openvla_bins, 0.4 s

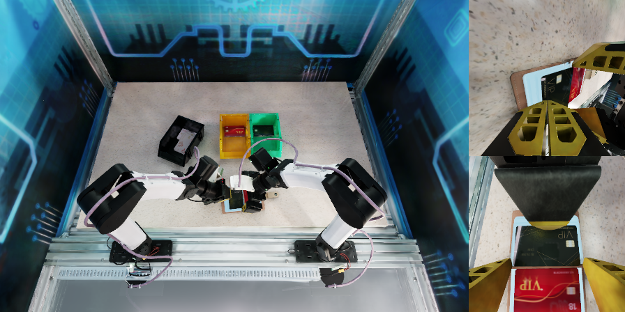R 32 144 978, -56 46 69, -10 -86 50, 90. L -23 148 978, 64 33 70, 77 -37 -52, 0. Camera 942, 1 -50 -87

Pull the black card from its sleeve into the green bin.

128 128 128 128 128 128 218 128 128 128 128 128 128 0
